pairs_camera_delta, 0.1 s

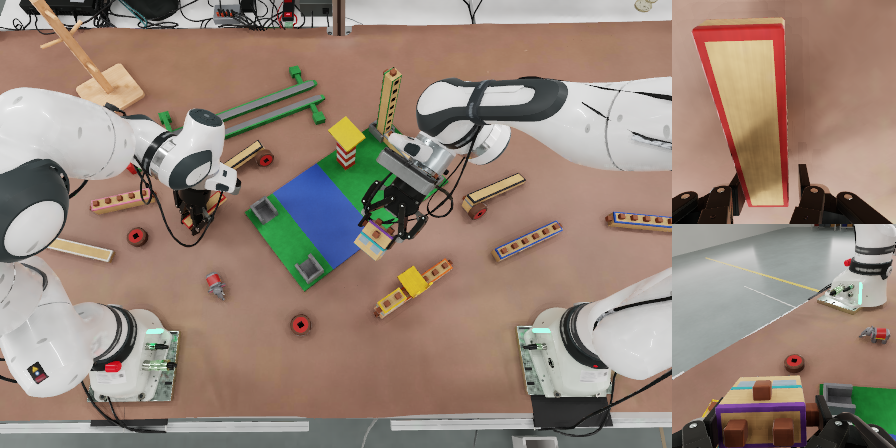R 85 26 873, -55 79 25, -73 -61 31, 75. L -390 3 1075, -33 65 68, 72 64 -27, 43. Camera 1036, -1 -35 -94

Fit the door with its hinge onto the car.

R: grip=-40 | L: position x=-1 y=+0 z=+10 rotation rx=+0.6 ry=+0.0 rz=+0.6 grip=+1
